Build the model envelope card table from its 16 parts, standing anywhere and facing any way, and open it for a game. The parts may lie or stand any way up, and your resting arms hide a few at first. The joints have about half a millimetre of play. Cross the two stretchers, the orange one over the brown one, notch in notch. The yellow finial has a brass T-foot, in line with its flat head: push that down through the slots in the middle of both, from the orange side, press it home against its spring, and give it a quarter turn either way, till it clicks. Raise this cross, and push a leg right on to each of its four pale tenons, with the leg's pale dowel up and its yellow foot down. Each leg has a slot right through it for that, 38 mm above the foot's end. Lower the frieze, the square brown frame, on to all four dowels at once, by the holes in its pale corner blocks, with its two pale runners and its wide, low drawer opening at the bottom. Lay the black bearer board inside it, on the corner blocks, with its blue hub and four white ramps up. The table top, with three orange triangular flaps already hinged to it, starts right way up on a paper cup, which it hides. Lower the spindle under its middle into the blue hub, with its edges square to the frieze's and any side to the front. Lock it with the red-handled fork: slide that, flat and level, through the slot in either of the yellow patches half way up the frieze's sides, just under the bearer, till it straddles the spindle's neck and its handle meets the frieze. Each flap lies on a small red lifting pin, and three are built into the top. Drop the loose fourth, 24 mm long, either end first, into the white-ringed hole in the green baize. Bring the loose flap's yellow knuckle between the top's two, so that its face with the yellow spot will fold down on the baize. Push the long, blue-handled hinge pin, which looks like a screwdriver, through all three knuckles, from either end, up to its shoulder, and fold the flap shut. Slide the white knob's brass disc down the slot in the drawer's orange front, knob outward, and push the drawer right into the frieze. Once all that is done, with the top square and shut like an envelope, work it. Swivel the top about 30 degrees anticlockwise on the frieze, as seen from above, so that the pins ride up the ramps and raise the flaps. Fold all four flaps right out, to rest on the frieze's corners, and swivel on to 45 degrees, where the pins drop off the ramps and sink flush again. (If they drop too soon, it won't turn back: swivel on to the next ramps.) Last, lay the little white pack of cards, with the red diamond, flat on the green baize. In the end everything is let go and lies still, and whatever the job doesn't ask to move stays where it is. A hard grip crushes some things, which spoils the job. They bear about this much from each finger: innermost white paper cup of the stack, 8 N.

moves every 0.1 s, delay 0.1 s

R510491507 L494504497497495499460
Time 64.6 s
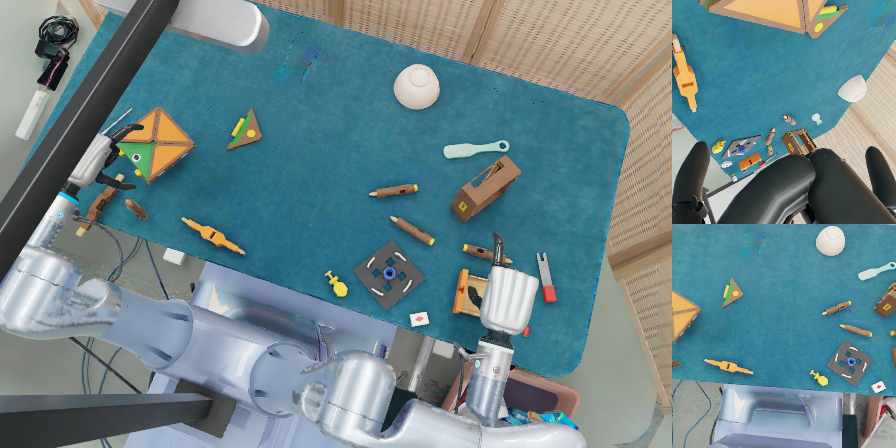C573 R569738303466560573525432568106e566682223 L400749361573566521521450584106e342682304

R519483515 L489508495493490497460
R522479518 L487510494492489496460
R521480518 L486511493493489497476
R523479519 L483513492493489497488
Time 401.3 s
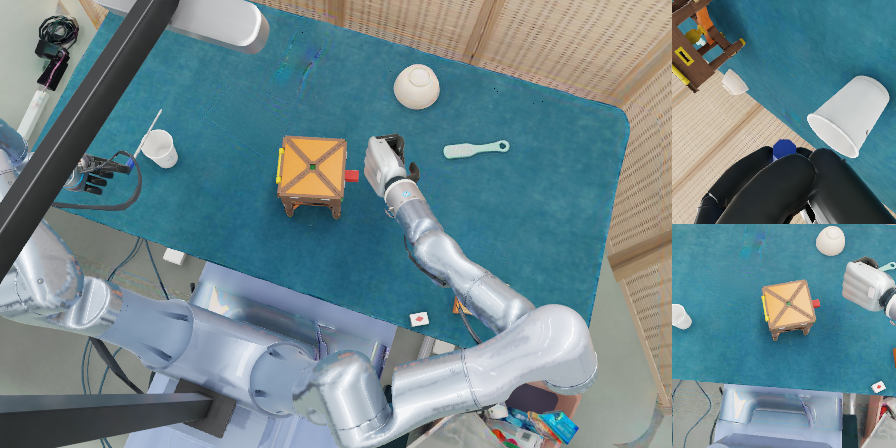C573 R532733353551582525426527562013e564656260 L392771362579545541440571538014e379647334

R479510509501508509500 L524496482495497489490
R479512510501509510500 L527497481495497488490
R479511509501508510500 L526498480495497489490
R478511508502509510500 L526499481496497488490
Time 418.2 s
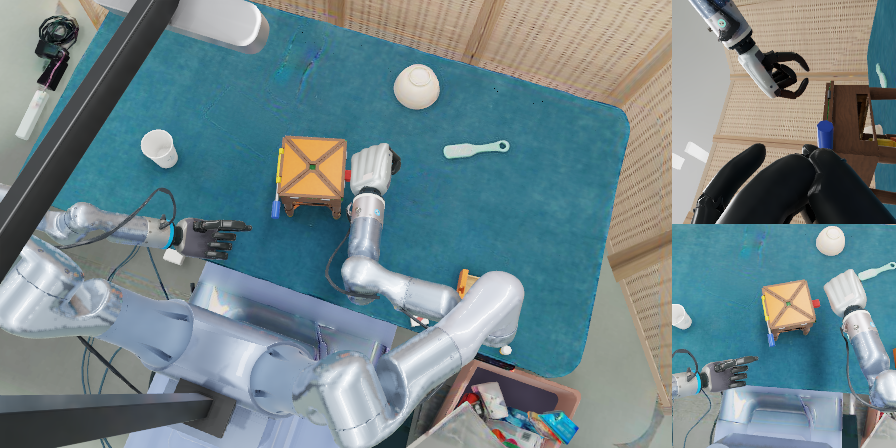C573 R526755352510598516480486597014e560698274 L456761328592476530520597516026e352684323

R529501492500503498500 L499492500508508501500
R537502489500504497500 L499490501509509502500
R523500494501502497500 L500494501506505501500
R523500492501502497500 L501494501506506501500
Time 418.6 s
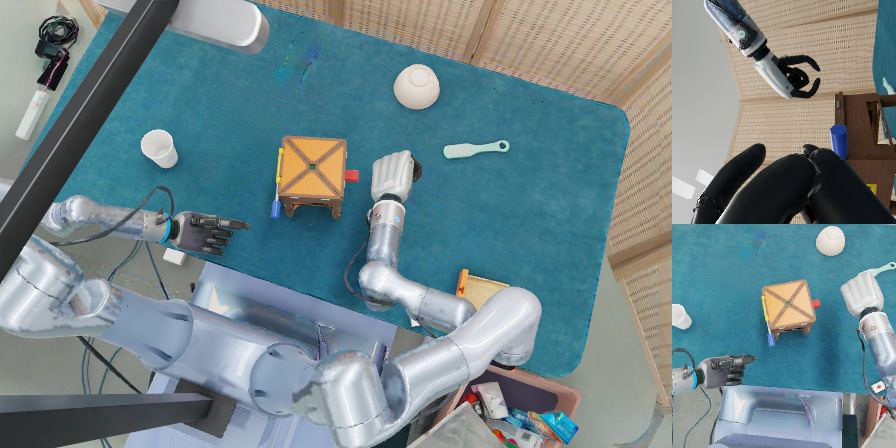C573 R536756349513598514484488598014e564695267 L455759328595475518520595523026e353679323

R528501489500502498500e509487483 L501493502508508501500
R536503485499504497500e510484480 L502491503510509502500
R523500491500502497500 L501494502506505501500
R522500489500502497500 L501494502506506501500
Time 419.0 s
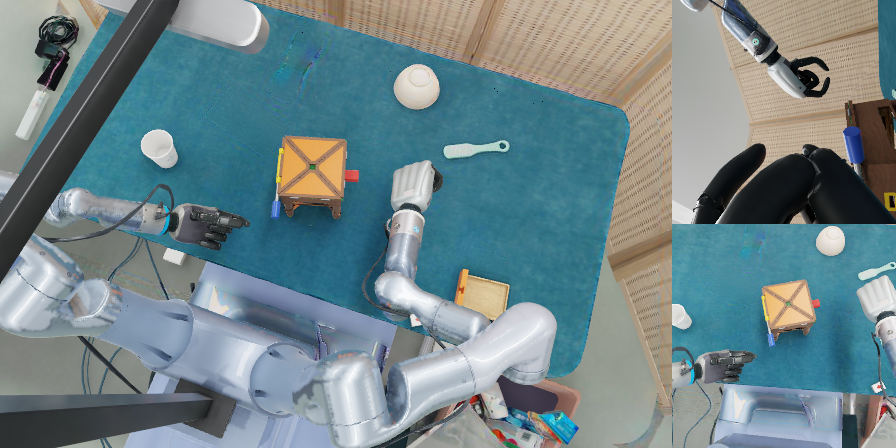C573 R547758344516598513487489599014e567692260 L456756328597476506521593531026e354676325

R526501485500502497500 L502493502508508501500
R533502480500504496500 L502492505510509502500
R521501488500502497500 L502495503506506501500
R520501487500503497500 L503494503506506501500
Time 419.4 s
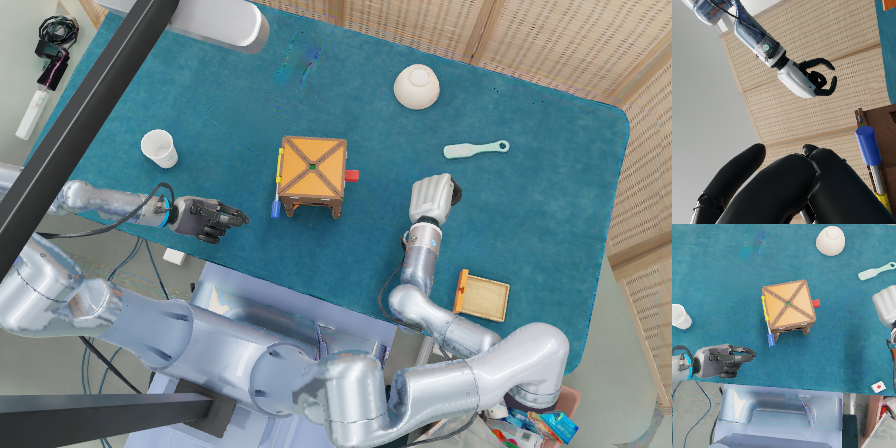C573 R556759337520597511490491599014e569690253 L456754329597478493523590538026e355672326

R524501482500503496500 L503494503508508501500
R530503476499504496500 L503492504510509501500
R519501485499503497500e502492490 L502495503506505501500
R518501484499503496500e501495492 L503495504506506501500
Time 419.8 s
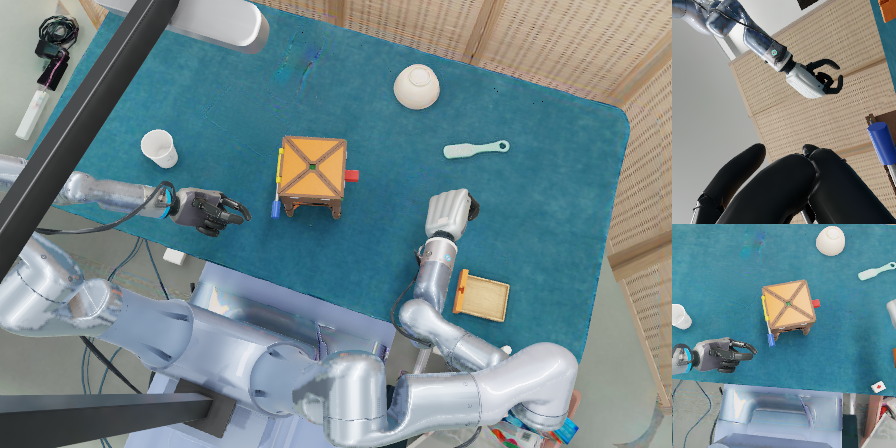C573 R565761329524597508495493600014e570688246 L457752330596481482526586544026e357669327

R520501479500504495500 L504494503508508501500
R525503472499505495500 L505492505510509502500
R516502483500503497500 L503495504506506501500
R514502482500504496500 L503495504506506501500
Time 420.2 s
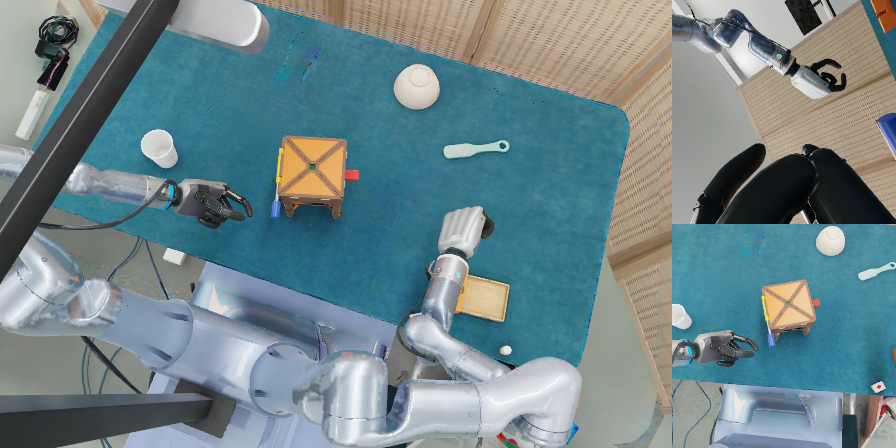C573 R572763321529596505500495600014e569688241 L458750331594485470529582550026e359665329

R515504476499506494500 L504495504508507501500
R516509469498507494500 L506493505510509501500
R509505482499504497500 L504495504506506501500
R506512484499505496500 L504495504506506501500
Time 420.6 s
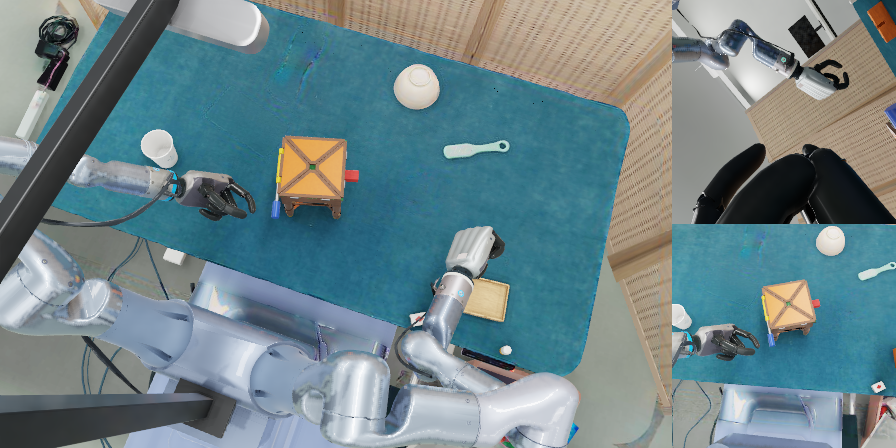C573 R577766311535594500507497600014e568693237 L459748332591490459533577555026e361663330

R506520483499507493500 L505495505509508501500
R505528478498508493500 L506493507511509501500
R496529486499507494500e484542507 L506493506510509502500
R487530492499507494500e479545512 L507494506510509502500
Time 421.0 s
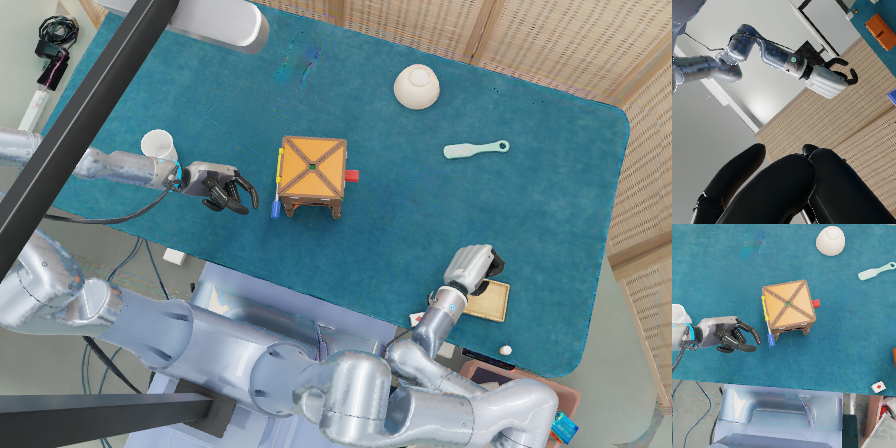C573 R578776303543590493517499599014e564705237 L461746333586498448538571560027e364660331

R481531497499506495500 L506495506510509502500
R487517500500503497500 L504497504506506501500
R488516503500502498500 L505496505507507501500
R486522505501502497500 L507494506510510501500
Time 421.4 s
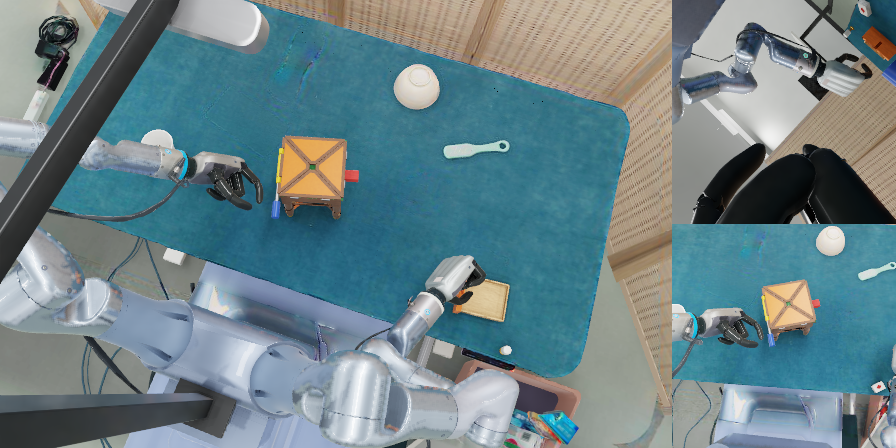C573 R573786302547587489523500597015e556719240 L462745335579506439543565563027e368656332

R485521505501502498500 L507494506509508501500
R493508504 L508494506510509502500
R499498504 L509494507513512502500
R501496504 L511493510515514502500
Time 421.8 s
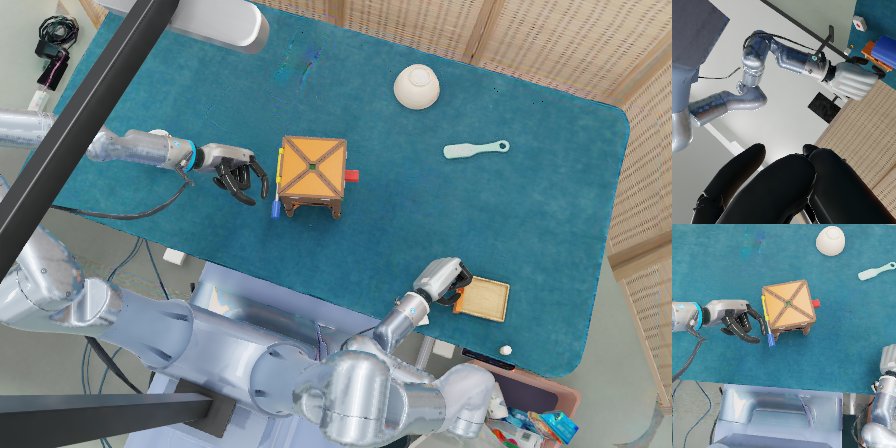C573 R569792302548587487525501597015e551725242 L465743337569518430551556565027e371654333

R501496504 L511494509515514502500
R501496504 L512494509515514502500
R501496503 L511495509515514502500
R501498502 L512495509515513502500
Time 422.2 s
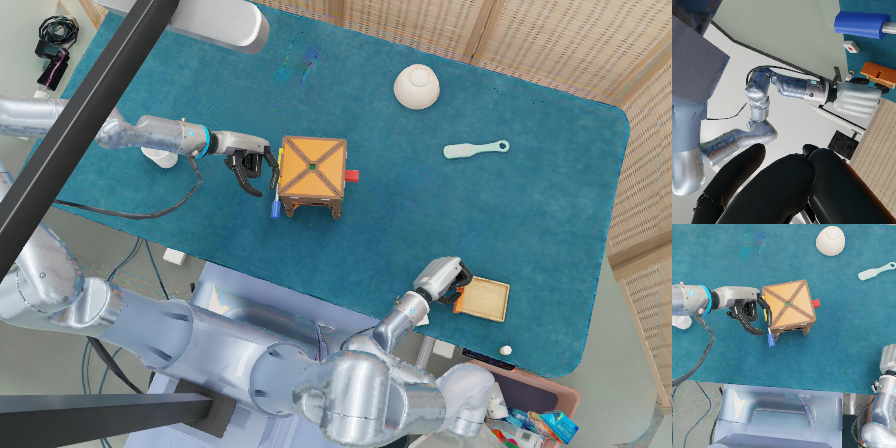C573 R569791303548587488525500597015e551725242 L468742341554536424562544565027e376651335

L512496508515513502500e518491503
L512497509515514503500
L513497510515513502500
L513498508515513502500
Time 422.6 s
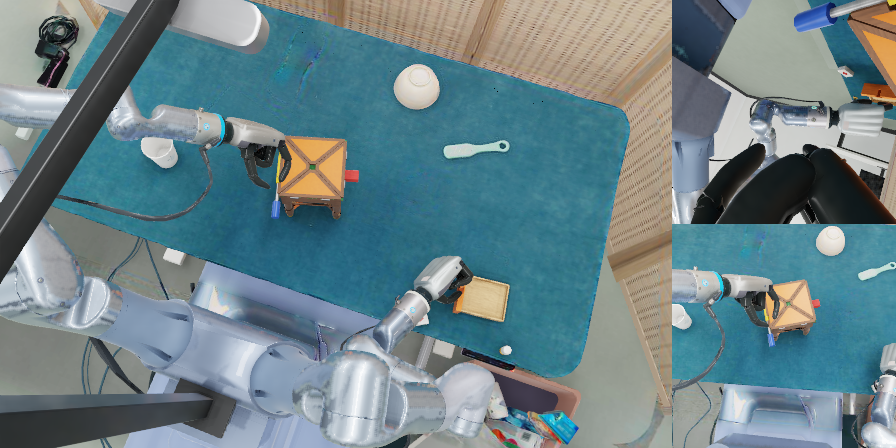C573 R569791303549587488525499597015e551725242 L472741345538554425572533560027e383648336

L512499508515513502500
L513500509515513502500
L513501509515513502500
L513501508515514503500
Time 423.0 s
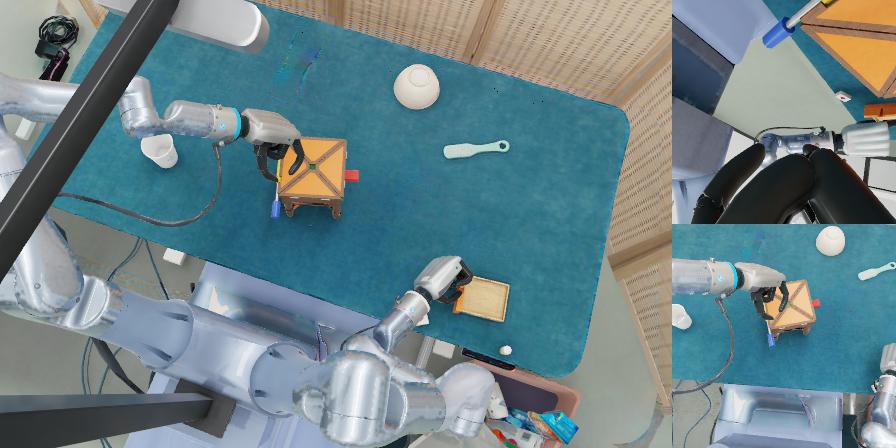C573 R569791303549587488525499597015e551725242 L476741349522571433582524552027e392644336

L513502508516514503500
L513504508516513502500e539482491
L513504508516513502500
L515504507514512501500
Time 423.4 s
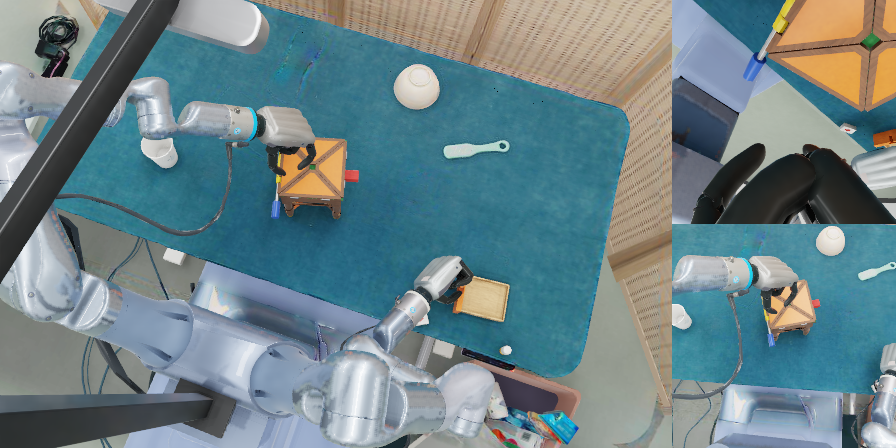C573 R569791303549587488525499597015e551725242 L480743353507585448590517540027e404639333

L514506506514512501500
L512509506515512502500
L512511506515511502500
L512514504514511502500
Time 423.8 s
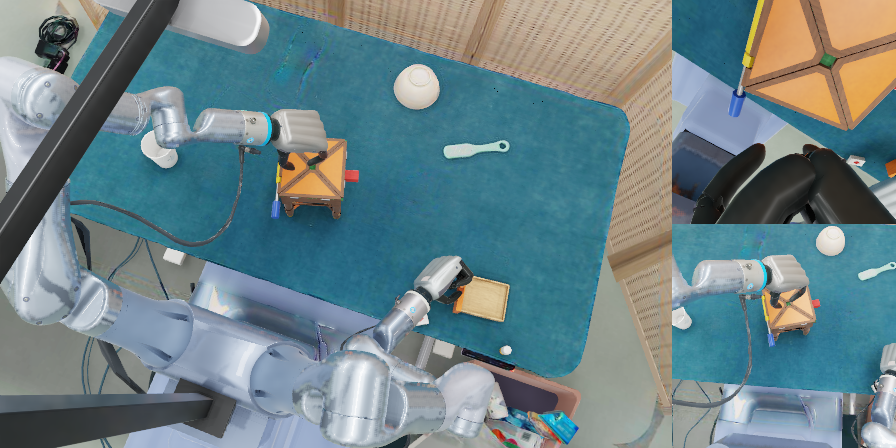C573 R569791303549587488525499597015e551725242 L484747357496595469595513527027e417639330

L510516503513510501500
L507511501508506500500
L504510499504503500500
L503509500504503500500
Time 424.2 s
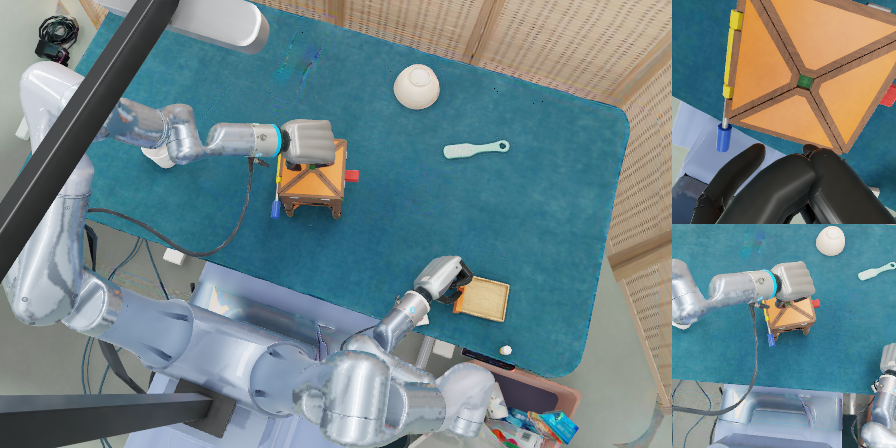C573 R569791303549587488525499597015e551725242 L487752358492598482598511518027e426641329

L502510500503503501500
L502508500502502500500
L503507500502502500500
L502507500502501500500
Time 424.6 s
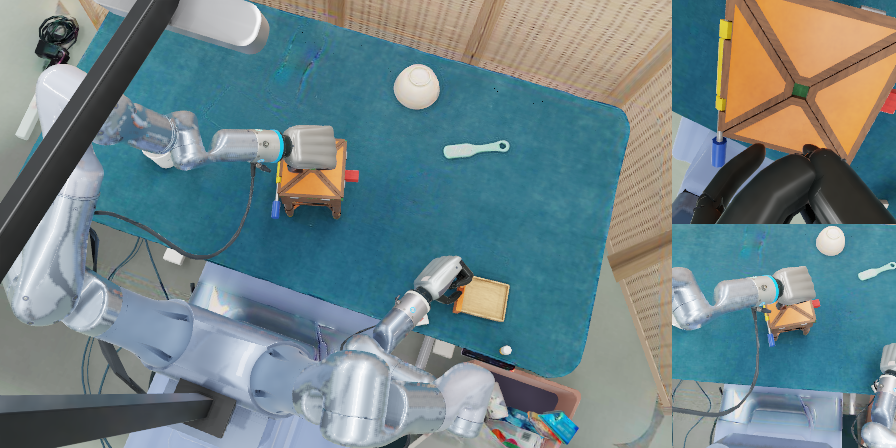C573 R569791303549587488525499597015e551725242 L487755358490599487598512515027e429644329

L502507501503501500500
L503505500
L502503499
hold
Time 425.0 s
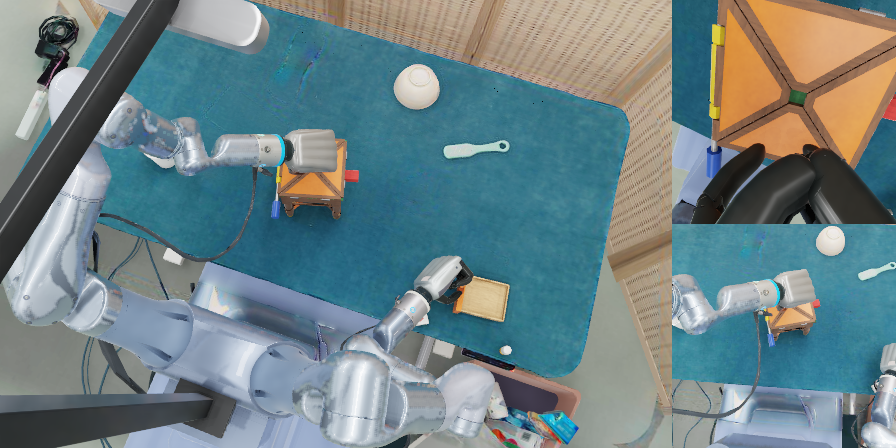C573 R569791303549587488525499597015e551725242 L487758358490599489598512514027e431646329

hold
hold
hold
R500500500500500500540
R500500500500500500540
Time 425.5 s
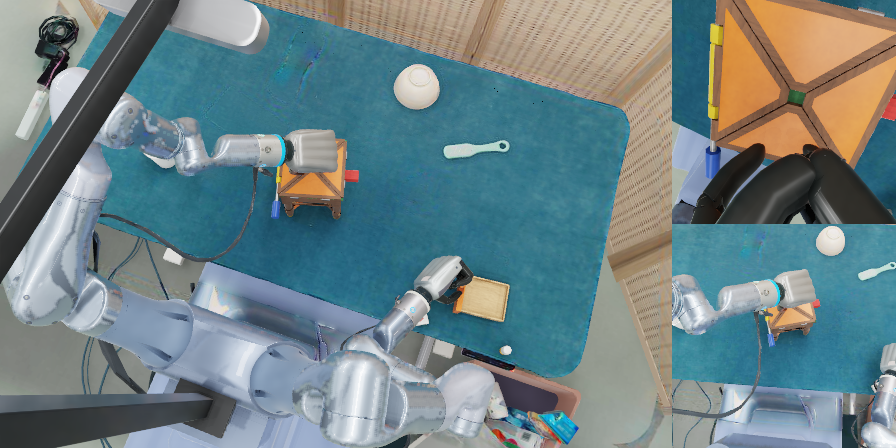C573 R569791303549587488525499597032e551725242 L488757358490599489598511514027e431646329

R500500500500500500540
R500500500500500500540
R500500500500500500540
R500500500500500500528
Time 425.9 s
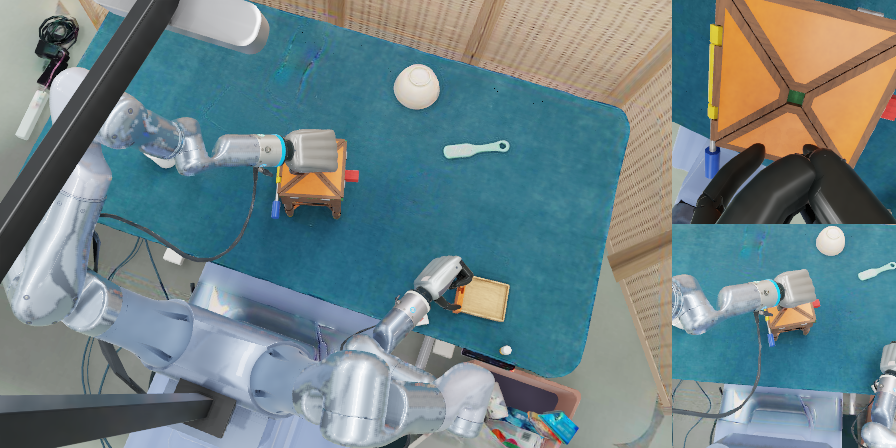C573 R569791303549587488525499597090e551725242 L488757358490599489598511515027e431646329

R500500500500500500514
R500500500500500500506
hold
hold
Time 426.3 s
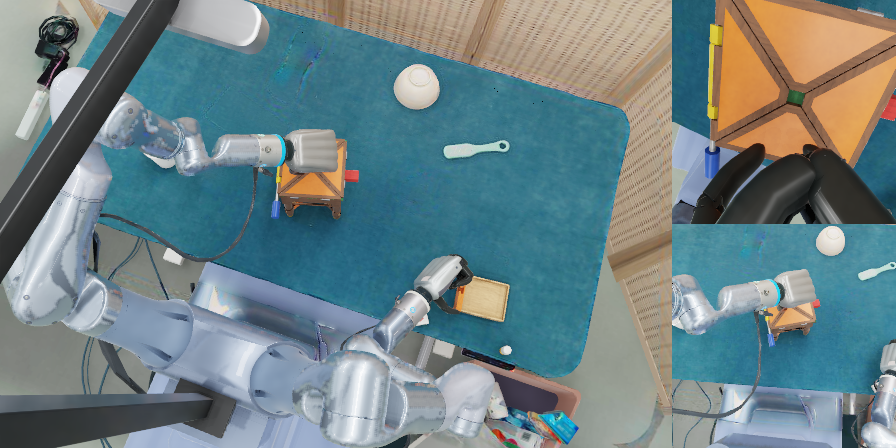C573 R569791303549587488525499597100e551725242 L488757358490599489598511515027e431646329

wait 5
R502506500
R503511499
R503513498
R501509499
R501507498
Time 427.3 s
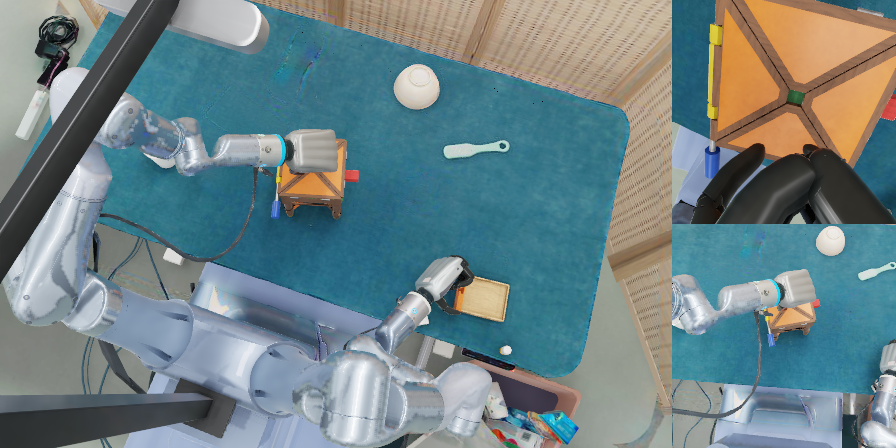C573 R570795303549587489525499597100e550726243 L488757358490599489598511515027e431646329

R501507498
R501508498
R500507498
R500507498
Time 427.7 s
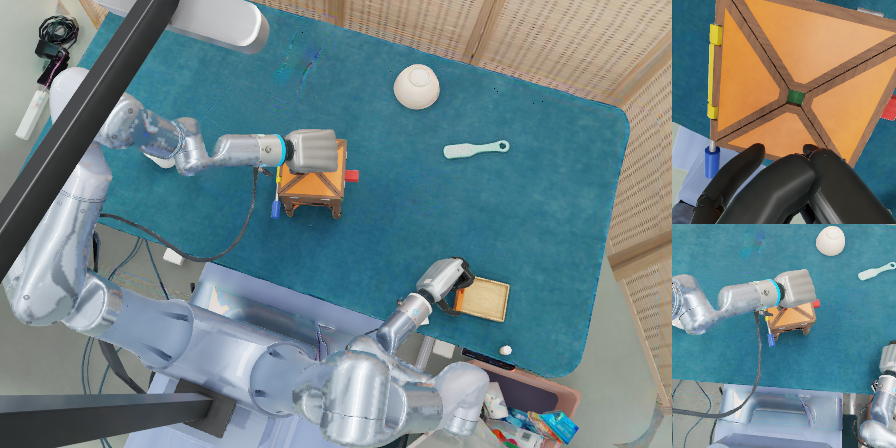C573 R571797303549587489525499597100e549727243 L488757358490599489598511515027e431646329

R501508498
R501506498
R500503498
R499501499
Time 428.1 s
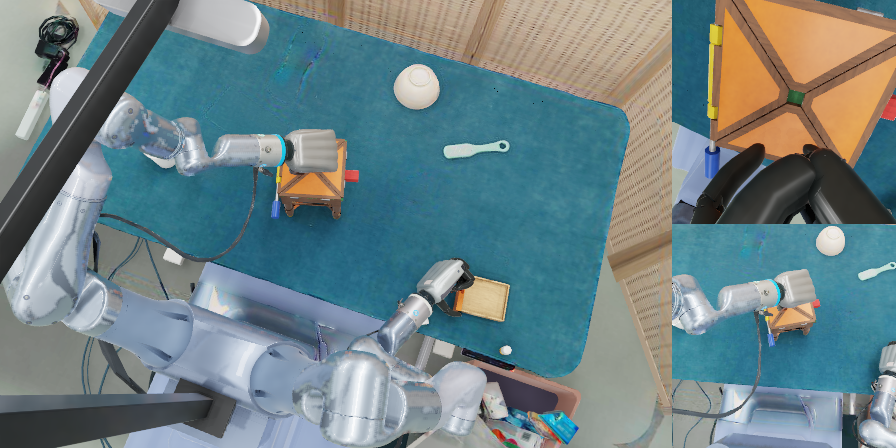C573 R572799303549587489525499597100e549727243 L488757358490599489598511515027e431646329

R499501499
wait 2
R499501499499500500460
R499501499499500500460
R499500500500500500460
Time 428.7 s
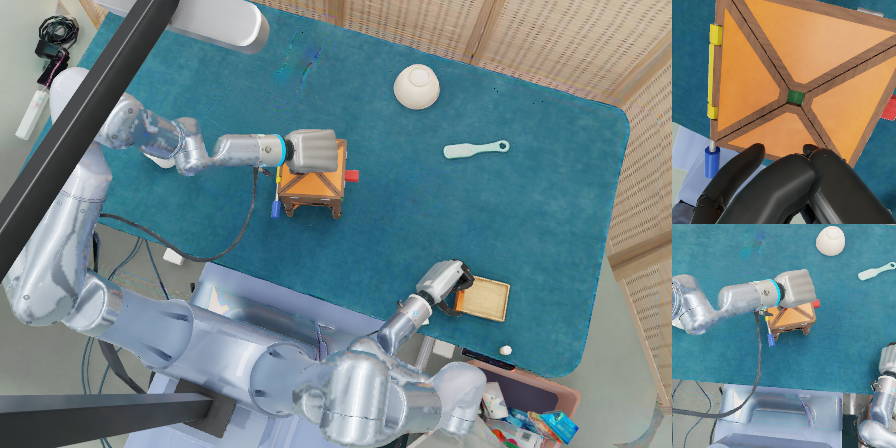C573 R571799302549586488525499597094e549727243 L488757358490599489598511515027e431646329

R499500500500500500460
R500500500500500500460
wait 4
R500489500
R500477500
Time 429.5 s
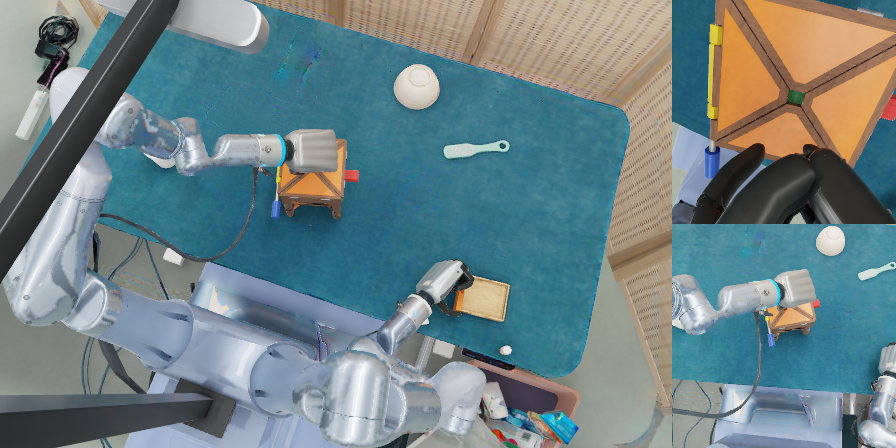C573 R571798302548587488524500597094e550726242 L488757358490599489598511515027e431646329

R498468501503496500490
R495466500505491501490
R488473498506486501490
R485479497506484501490
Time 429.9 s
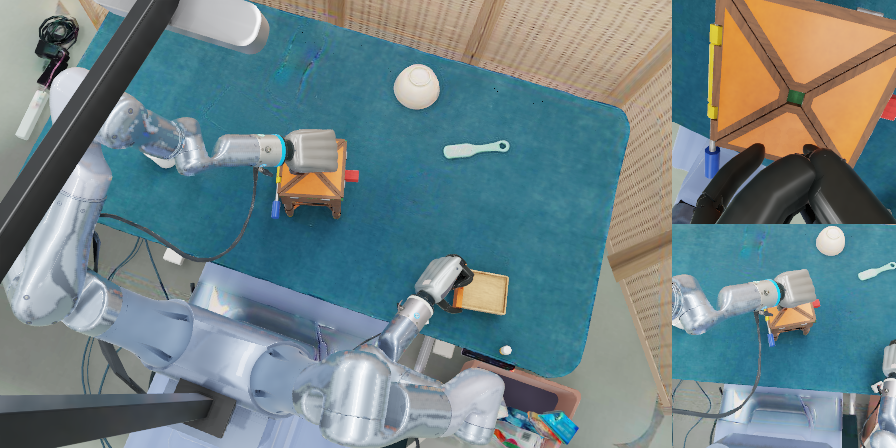C573 R567786303548588499512494599094e555720239 L488757358490599489598511515027e431646329

R482486495505483500490
R481487495505482500490
R479490495505481500490
R480491496504481500490
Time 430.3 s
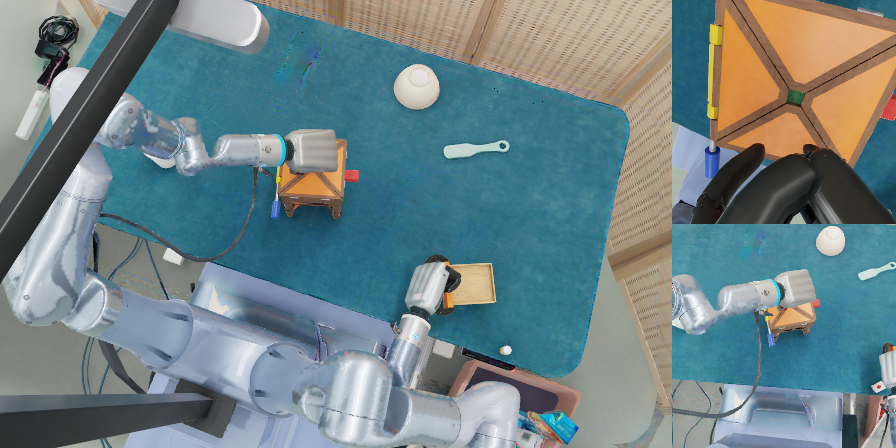C573 R558781302543588519487485598094e560713235 L488757358490599489598511515027e432646330

R479493496503482499490 L500506500
R478492497503481499490 L500511500
R476493498503481499490 L498515500
R477493498503481499490 L498514500
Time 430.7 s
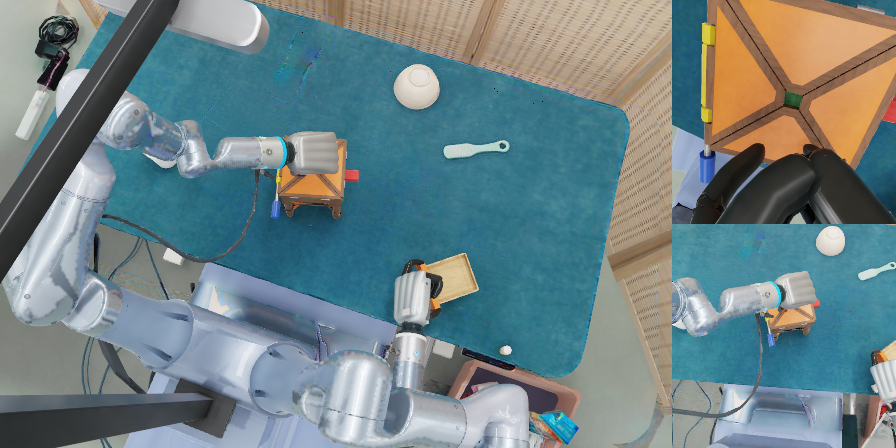C573 R548779301535588533462481591094e562709235 L488761358491599489598511514027e433649330

R475494499503481499490 L499512500
R475494500503481498490 L499510501
R472495501502480498490 L499508501
R472495502501480497490 L498506501
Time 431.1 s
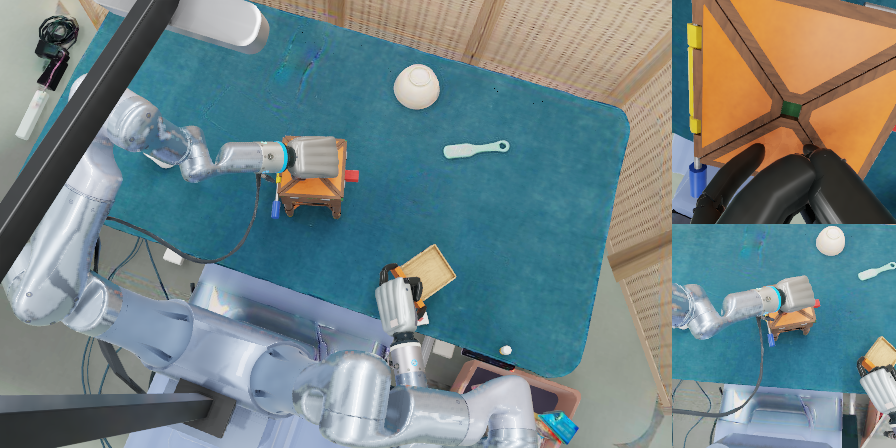C573 R536777300525586544440478577094e564706239 L488765358491599489598511514027e434652331

R471495502501480497490 L499503501
R469496503500481497490 L499502501
R468497504500481496490 L498501501
R466496505500480496490 L498501500
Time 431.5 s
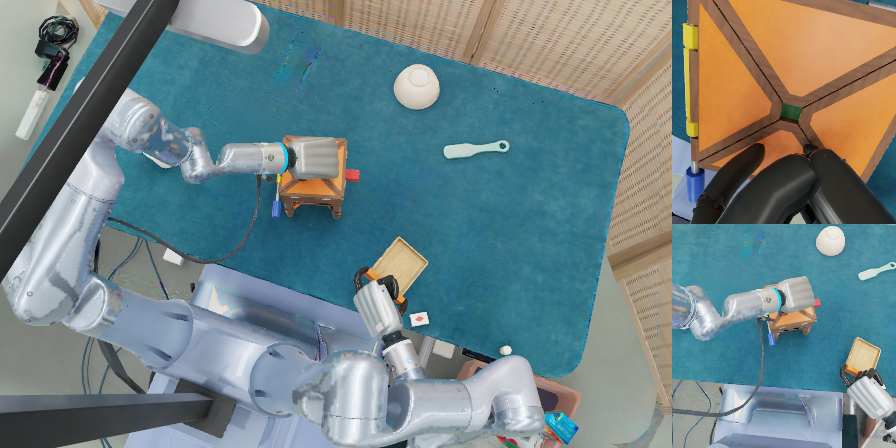C573 R524776301516586549421481558094e565703246 L488765358491599489598511514027e435653332

R465496507500481496490 L498501500
R465496509500482496490 L498501500
R477497506500488497490 L498501500
R478498507500489496490 L498501500
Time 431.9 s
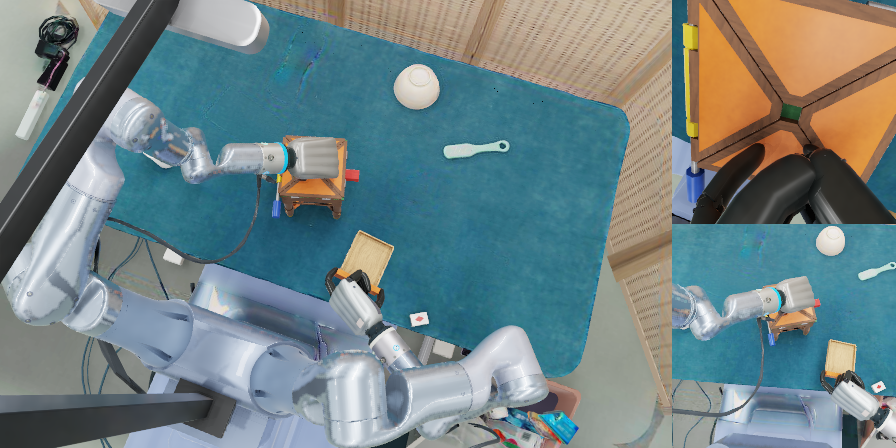C573 R511775304508586551409486538094e566700256 L488765358491599489598511514027e435653332

R471498510499487495490 L498501500
R473497510499488497490 L498501500
R474496513500489497490
R472497516500489496490
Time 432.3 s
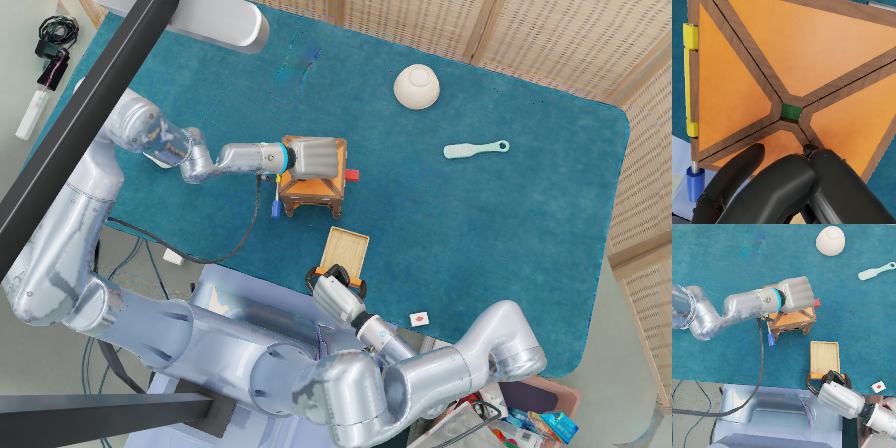C573 R501775307505587550403492523094e564697265 L488765358491599489598511514027e435653332

R471495517500490496490
R481496511501494498490
R485497509501495499490
R486498510500496498490
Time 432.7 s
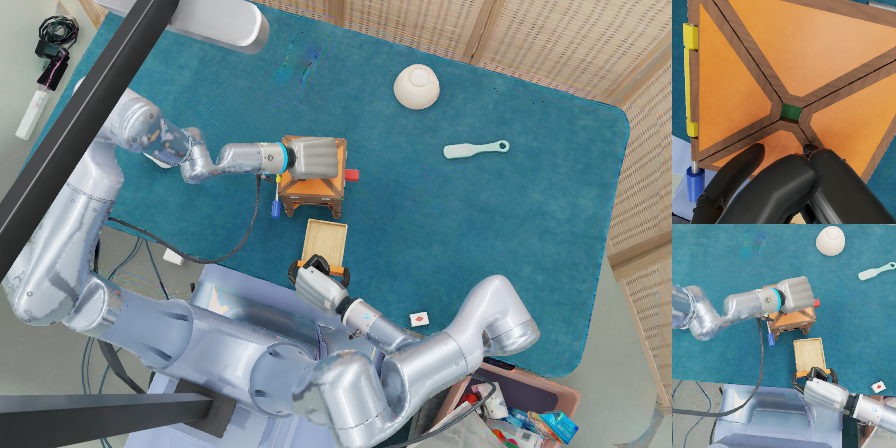C573 R493775312503587550401496513094e562694273 L488765358491599489598511515027e434653332

R485497512501496498490
R487497509501496499490
R490497507
R493497507
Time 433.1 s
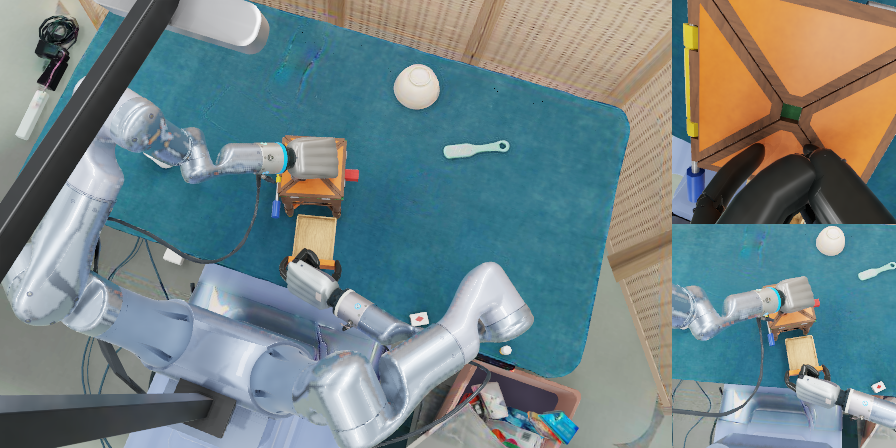C573 R488774315503587550400498509094e560693277 L488765358491599489598511515027e434653332

R495498508501499500490
R496498509
R496498509501498500490
R496498509
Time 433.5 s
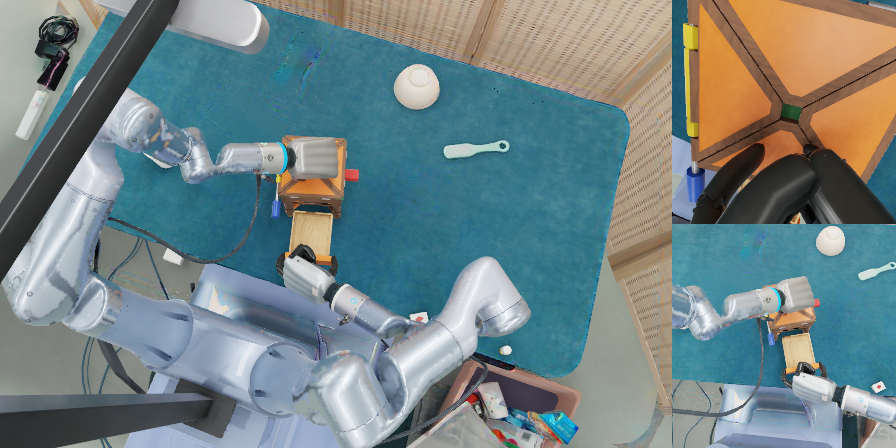C573 R487774317502587549400498508094e559693279 L488765358491599489598511515027e434653332

R497498506
R498498504
R499498502
R499498502
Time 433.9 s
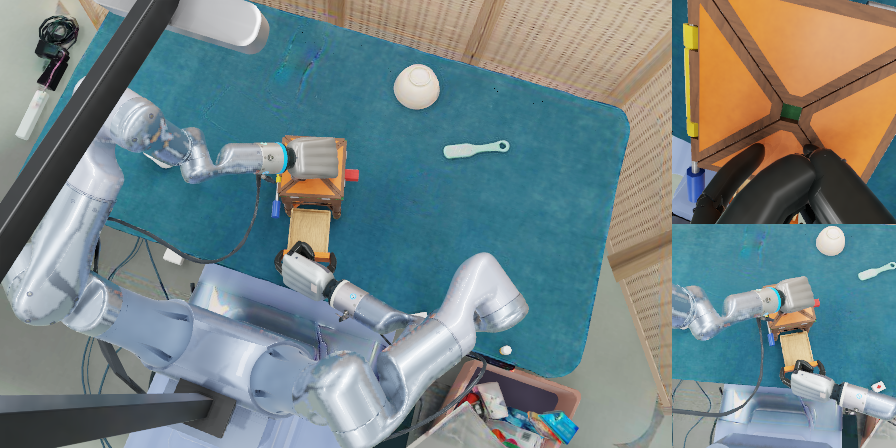C573 R486774319502587550400498507094e558692280 L488765358491599489598511515027e434653332

R499498502
R499498502
R499498502
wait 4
R501499503
R502499505
R503499507
R503499507
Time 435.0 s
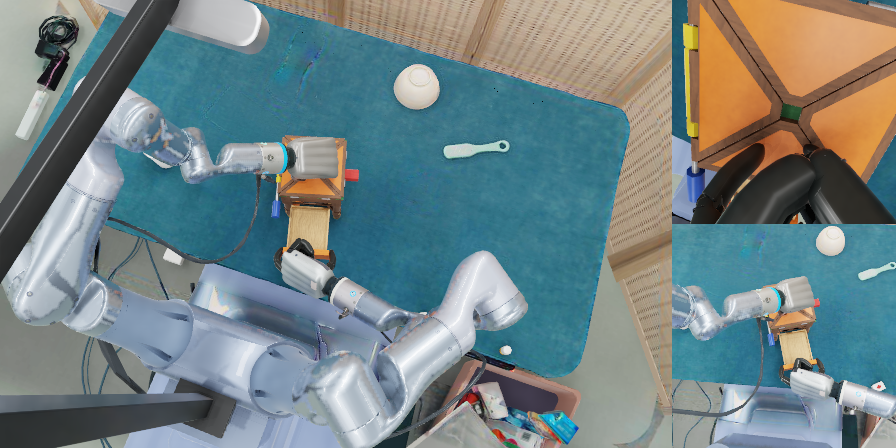C573 R486773320502587550400498507094e558692281 L488765358491599489598511515027e434653332

R502499505
R502499502
R501500501
hold
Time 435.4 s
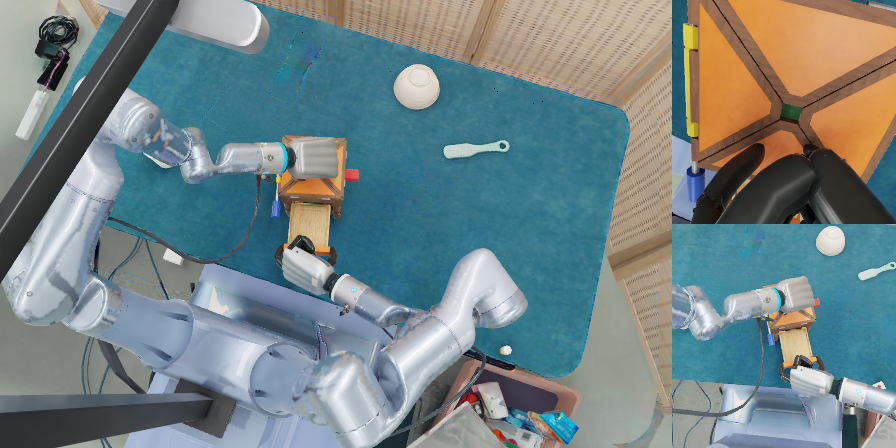C573 R486773321502586550400498507094e557691281 L488765358491599489598511515027e434653332

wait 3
R501501501501499500490
R501501502502499500490
R501501505
R501501506
R500500508
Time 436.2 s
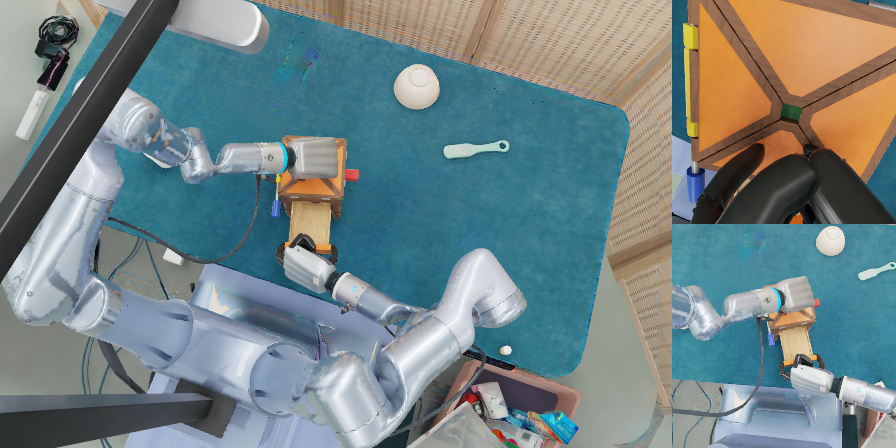C573 R487774323502586552400498506094e557691282 L488765358491599489598511515027e434653332

R500499509
R501500510
R502499510 L500501498
R502499510 L500502498
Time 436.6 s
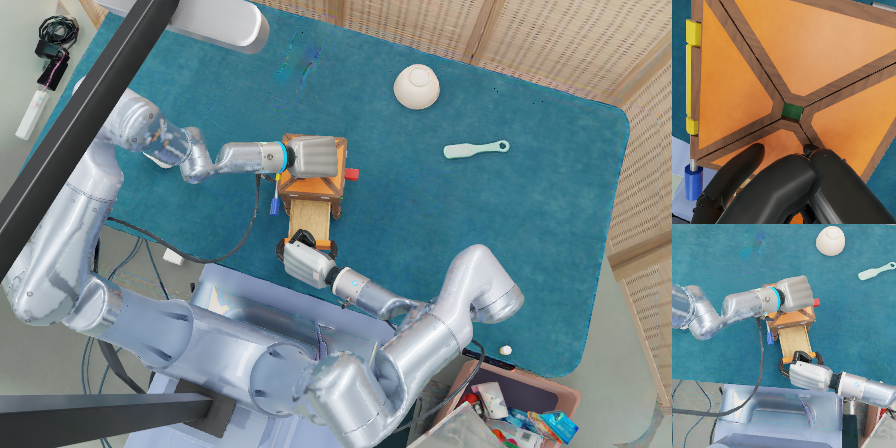C573 R487774325501586551400498505094e556691283 L488765359491599490598511515028e434653332

R501499508 L500501498
R501499505 L500501498
R501499503 L500501498
R501499503 L500501498
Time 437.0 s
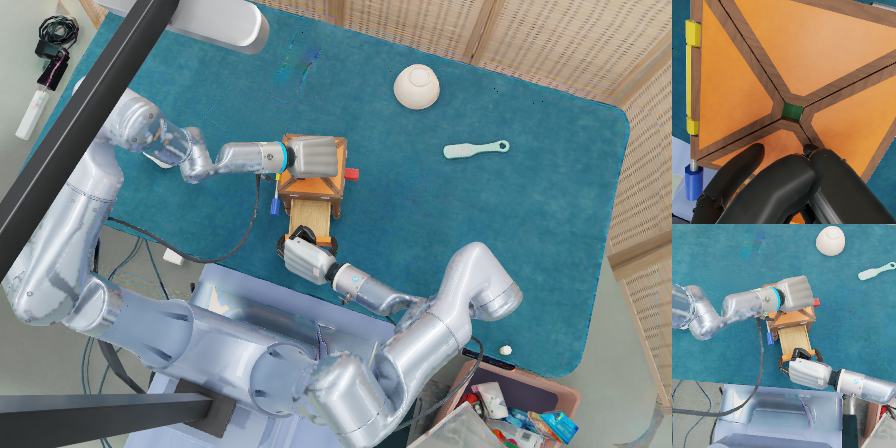C573 R487774326501586552400498505094e556691284 L488765359491599490598511515028e434653332

R501499502
R501499502
R501500502
R501500502
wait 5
R501499507
R501499511
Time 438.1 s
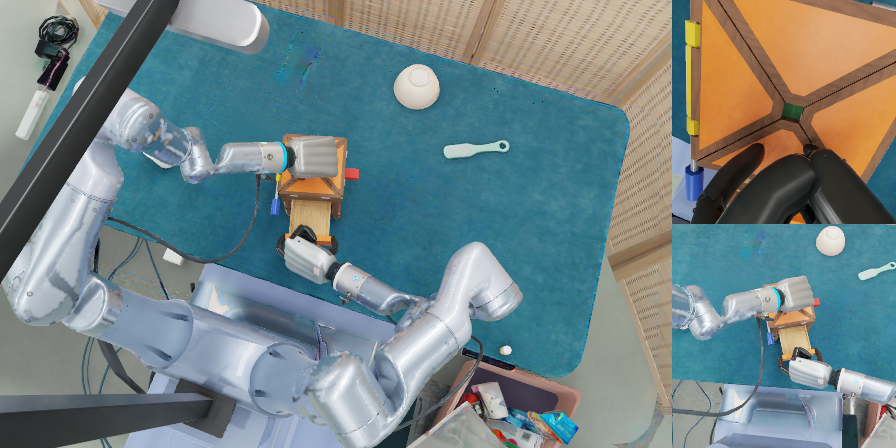C573 R487774327501586551400498506094e555691284 L488765359491599490598511515028e434653332

R501500513 L500501498
R501501507 L499501498
R501501505 L499501499
R500501505
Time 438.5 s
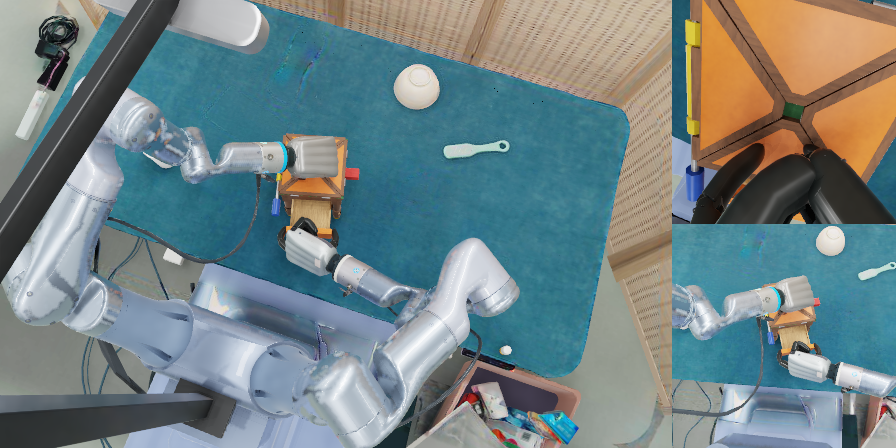C573 R487773331501585552400497506094e555690285 L488765359491599490598511515028e434653332

R500501507
R500501505
R500501505
R501501506
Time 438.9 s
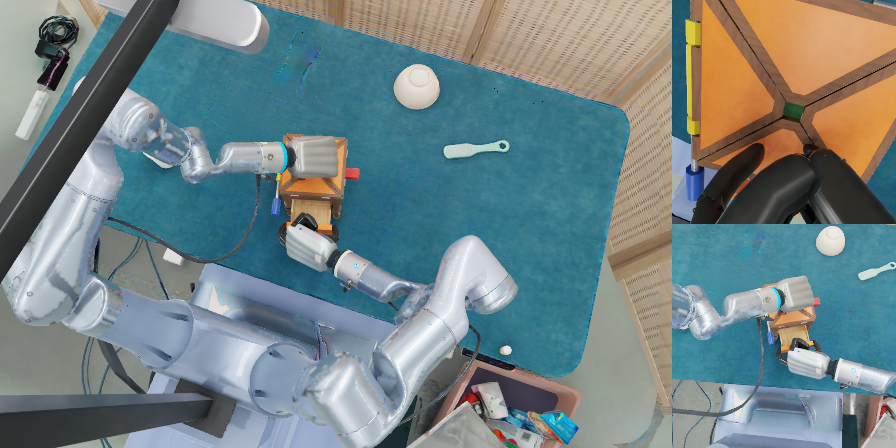C573 R488773333501585552400497506094e554690286 L488765359491599490598511515028e434653332

R500501504
hold
hold
hold
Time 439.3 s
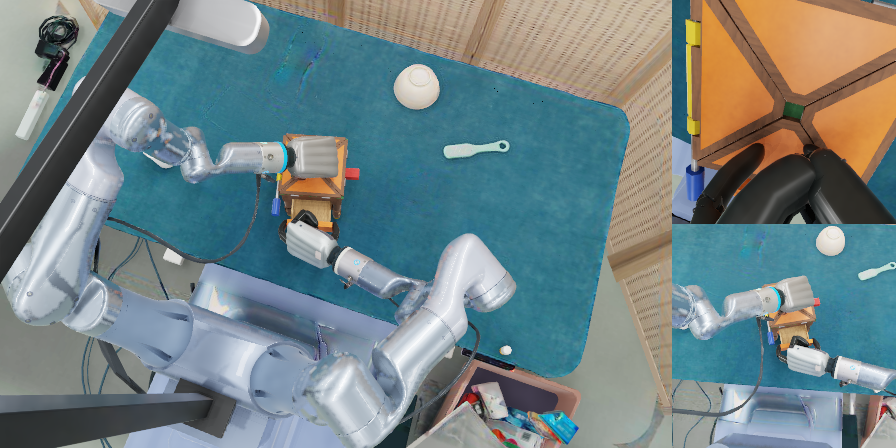C573 R488773335501585552400498506094e553690287 L488765358491599489598511515028e434653332

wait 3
R501501505
R501501511
R501500509
R501500508
R501500508
